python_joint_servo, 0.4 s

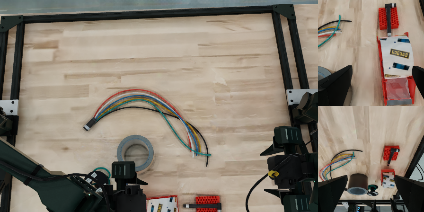R joints 59 73 64 -66 24 56, -179 -268 192, 1 48 -88, -100 2 -1, 79. L joints -37 111 84 -30 -27 -25, -229 33 132, 7 -65 -76, -99 3 -12, 68. Camera -234 -5 953, 29 -1 -96, -4 -100 0
right.servo_j([1.030, 1.274, 1.125, -1.151, 0.425, 0.978])
right.gripper.move(0.079)
left.servo_j([-0.645, 1.938, 1.464, -0.531, -0.470, -0.441])
left.gripper.move(0.068)

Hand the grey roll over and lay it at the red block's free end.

left.servo_j([-0.612, 1.948, 1.492, -0.599, -0.420, -0.401])
left.gripper.move(0.067)
